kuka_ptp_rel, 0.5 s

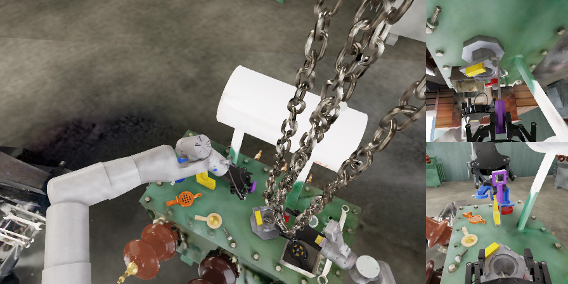R joints 54 41 -80 -60 67 -22 54, 507 -83 148, 22 96 -14, 97 -23 0, 59. L joints -97 36 107 -73 120 -20 48, 532 56 210, 14 -65 -75, 99 12 8, 14. Camera 149 0 1107, 47 22 -86, 43 -90 0

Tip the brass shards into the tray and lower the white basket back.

R: GRIP(60.4)
L: PTP_REL {A1 3.63, A2 -11.98, A3 -3.48, A4 15.70, A5 -1.04, A6 8.08, A7 11.69}
L: GRIP(0.0)
